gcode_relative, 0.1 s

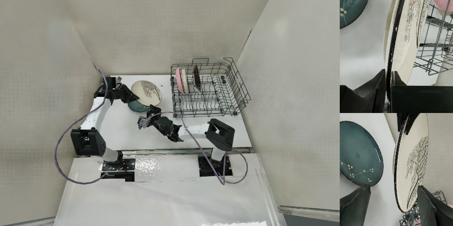R 279 105 216, 73 69 -4, 40 -37 84, 55. L 367 187 228, 57 -51 -64, 22 -66 72, 6. Camera -182 2 952, 51 -3 -86, -3 -100 2

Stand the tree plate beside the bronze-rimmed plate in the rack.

T1 G91 G1 X5.8 Y4.5 Z-0.7 A0.3 B0.4 C0.1 S55.2
T2 G91 G1 X0.0 Y0.0 Z0.0 A0.0 B0.0 C0.0 S0.0
